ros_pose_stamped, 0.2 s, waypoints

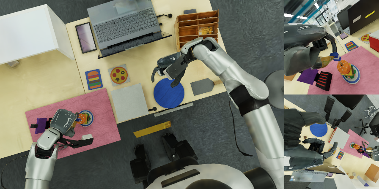R 419 -78 304, -75 45 -49, 57 81 -13, 68, tips 23 95 132, 19 169 137, 2 107 74, -20 110 78, -39 109 74. L 402 348 166, 3 0 -100, -84 54 -2, 12, tips 56 -118 110, 55 -138 127, 28 -105 68, 7 -114 72, -12 -119 68. Camera 348 44 1263, 6 -2 -100, -34 -94 0
right_pose: {position: {x: 0.4187, y: -0.0776, z: 0.3040}, orientation: {x: -0.290, y: -0.813, z: -0.099, w: 0.496}}
right_gripper: {position: 0.0680}
right_thumb: {thumb_x: 0.0235, thumb_y: 0.0951, thumb_z: 0.1324}
right_index: {index_x: 0.0187, index_y: 0.1691, index_z: 0.1371}
right_middle: {middle_x: 0.0020, middle_y: 0.1071, middle_z: 0.0742}
right_ring: {ring_x: -0.0195, ring_y: 0.1101, ring_z: 0.0777}
right_little: {little_x: -0.0395, little_y: 0.1087, little_z: 0.0743}
left_pose: {position: {x: 0.4017, y: 0.3477, z: 0.1656}, orientation: {x: -0.479, y: 0.877, z: -0.007, w: 0.013}}
left_gripper: {position: 0.0116}
left_thumb: {thumb_x: 0.0557, thumb_y: -0.1183, thumb_z: 0.1097}
left_index: {index_x: 0.0554, index_y: -0.1375, index_z: 0.1272}
left_middle: {middle_x: 0.0284, middle_y: -0.1051, middle_z: 0.0675}
left_ring: {ring_x: 0.0073, ring_y: -0.1142, ring_z: 0.0720}
left_little: {little_x: -0.0124, little_y: -0.1193, little_z: 0.0681}

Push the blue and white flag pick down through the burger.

right_pose: {position: {x: 0.4188, y: -0.0777, z: 0.3043}, orientation: {x: -0.290, y: -0.813, z: -0.099, w: 0.496}}
right_gripper: {position: 0.0732}
right_thumb: {thumb_x: 0.0236, thumb_y: 0.0957, thumb_z: 0.1322}
left_pose: {position: {x: 0.4008, y: 0.3479, z: 0.1584}, orientation: {x: -0.479, y: 0.877, z: -0.006, w: 0.013}}
left_gripper: {position: 0.0000}
left_thumb: {thumb_x: 0.0557, thumb_y: -0.1180, thumb_z: 0.1100}
left_index: {index_x: 0.0553, index_y: -0.1373, index_z: 0.1272}
